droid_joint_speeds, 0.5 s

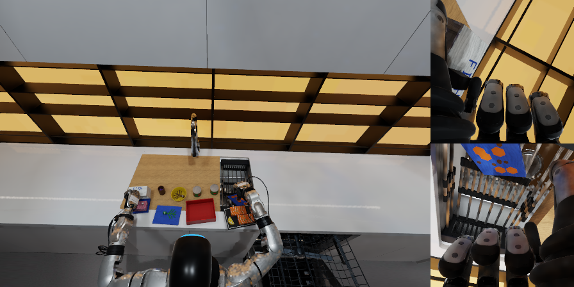R joints -60 -63 41 13 -14 3 46, 391 -183 117, -4 16 -99, -98 -17 1, 52, tips -10 -63 143, -9 -130 145, 3 -82 91, 19 -84 92, 32 -91 84. L joints -3 74 3 5 83 -6 -4, 357 391 116, 45 63 -63, 89 -32 32, 65, tips -9 62 141, -9 144 141, 6 89 85, 19 95 84, 32 100 78. Camera -66 -42 963, 71 -1 -71, 1 -100 3

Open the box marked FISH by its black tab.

[0.00, 0.00, 0.00, 0.00, 0.00, 0.00, 0.00, 0.32, 0.000, 0.000, 0.000, 0.000, 0.000, 0.000, 0.000, 0.000, 0.000, 0.000, 0.000, 0.000, 0.000, 0.000, 0.000, 0.32, 0.08, 0.27, -0.19, -0.11, 0.00, -0.08, 0.17, 0.000, 0.000, 0.000, 0.000, 0.000, 0.000, 0.000, 0.000, 0.000, 0.000, 0.000, 0.000, 0.000, 0.000, 0.000]
